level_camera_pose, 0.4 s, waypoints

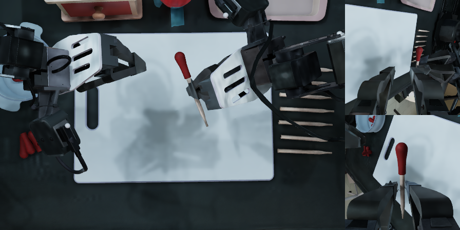R 46 564 78, -64 77 -4, 69 59 42, 5. L -48 541 100, 71 70 -3, 70 -70 10, 24. Camera 714, 2 100 7, 100 -2 0
R512641270436577496569559542005 L488635275571570497570430510024

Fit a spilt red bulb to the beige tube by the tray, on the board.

R523653282465594502533510594000 L470637263559580489579446528025
